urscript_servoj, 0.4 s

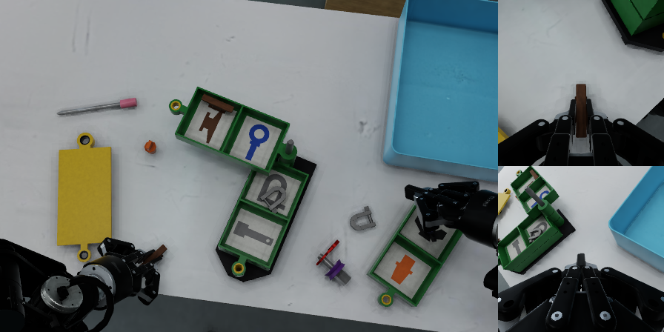R joints 71 -62 -16 85 97 -14 -28, 386 -240 148, 35 61 -71, 58 -74 -35, 0. L joints -72 36 46 -115 -93 -13 -34, 246 180 16, 38 -33 -87, -65 -76 0, 15. Camera 174 -2 1019, 25 3 -97, 11 -99 0
servoj([1.2348, -1.0780, -0.2713, 1.4860, 1.6880, -0.2437, -0.4914]) # right
rq_move(255) # right
servoj([-1.2624, 0.6254, 0.8092, -1.9993, -1.6163, -0.2287, -0.5934]) # left
rq_move(213) # left

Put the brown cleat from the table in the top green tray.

servoj([-1.4732, 0.7529, 0.7956, -2.1568, -1.7172, -0.1021, -0.5547]) # left
rq_move(255) # left
